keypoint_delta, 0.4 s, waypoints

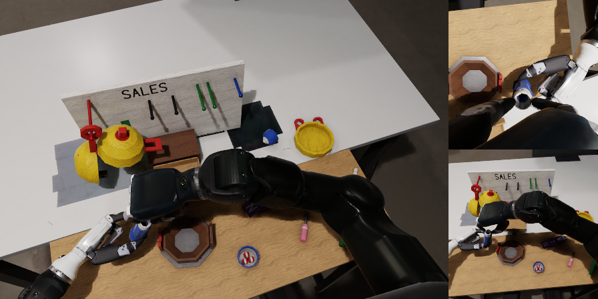R -147 659 226, -29 92 -25, -94 -33 -11, 18, tips -31 88 169, -32 131 176, -32 98 117, -52 101 114, -69 103 109. L -172 749 234, 96 22 15, -12 -14 98, 26, tips -7 88 173, -7 136 184, 6 98 122, 25 101 123, 44 103 122. Camera 862, 0 87 50, 100 0 0

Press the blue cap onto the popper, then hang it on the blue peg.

R523480521517506509497504513t500499500i500501500 L500500500502503474496496526t500500500i500499500
